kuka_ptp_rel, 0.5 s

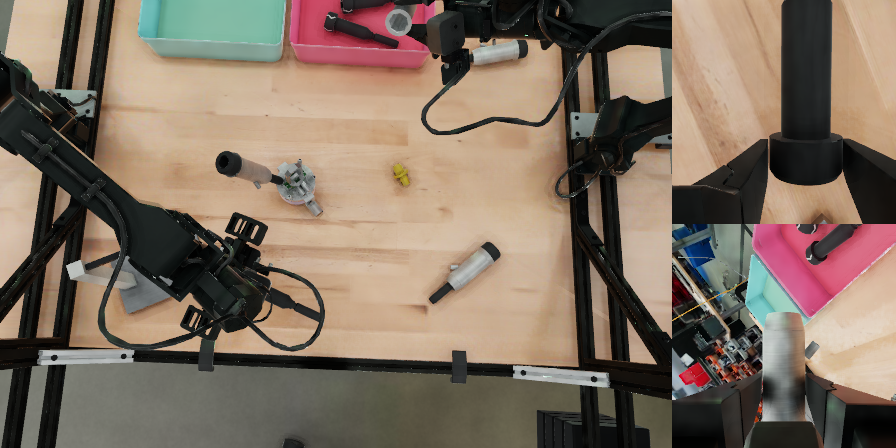R joints -19 69 47 -8 0 -59, 130 -100 218, 30 81 -51, -62 -24 -75, 30. L joints -38 111 82 -46 -7 -15, -247 124 70, -6 -25 -97, -93 37 -3, 34. Camera -309 -16 884, 20 0 -98, 4 -100 0

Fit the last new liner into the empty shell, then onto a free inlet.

R: GRIP(0.0)
L: PTP_REL {A1 7.22, A2 -3.69, A3 -3.50, A4 13.53, A5 1.06, A6 -20.25}
L: GRIP(0.0)
